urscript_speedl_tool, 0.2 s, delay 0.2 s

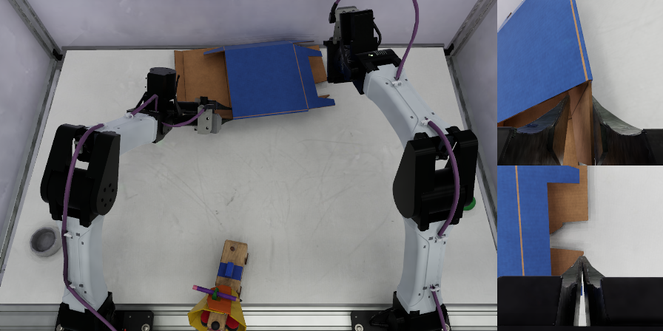R 201 745 601, -6 69 72, 99 -2 10, 0. L -56 805 518, 95 28 14, -6 60 -80, 21. Camera 869, -1 91 42, 100 1 0

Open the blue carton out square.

speedl(in_tool([-0.001, 0.001, 0.000, -0.02, -0.01, 0.02]), a=5) # right
rq_move(255) # right
speedl(in_tool([0.000, 0.000, 0.000, 0.00, 0.00, 0.00]), a=5) # left
rq_move(196) # left
